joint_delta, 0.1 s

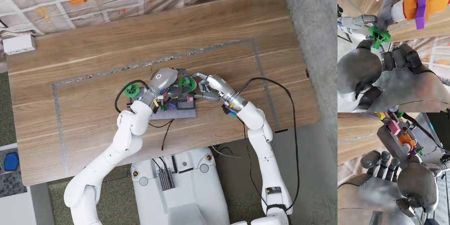R joints -59 -27 3 -106 0 10 31, 554 -124 265, 14 94 -32, -99 15 1, 38, tips -51 -135 240, -50 -186 240, -11 -127 172, 11 -127 167, 23 -134 139. L joints 11 32 48 -119 9 38 -27, 557 -111 334, -7 -58 -81, 99 -11 -1, 12, tips -67 153 217, -68 175 219, -32 148 127, -13 151 125, 2 166 111. Camera 290 20 1384, 16 -3 -99, -21 -98 0

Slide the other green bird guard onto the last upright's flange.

R500500500500500500500493i500500500 L496492507503504506502488t500500500i500500500r500500500
